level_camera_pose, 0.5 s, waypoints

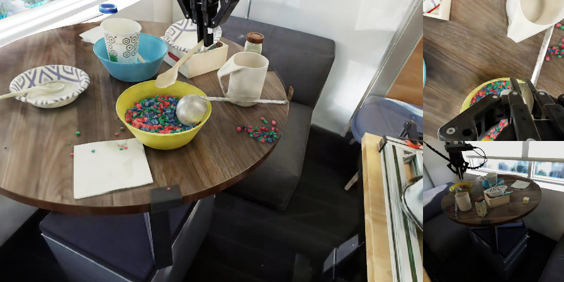R 11 216 527, 11 99 1, 77 -8 -63, 9. Camera 382, 7 67 74, 100 -10 0
R503554382511599501577492437009

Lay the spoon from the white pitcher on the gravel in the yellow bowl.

R492571376494598483592499461000
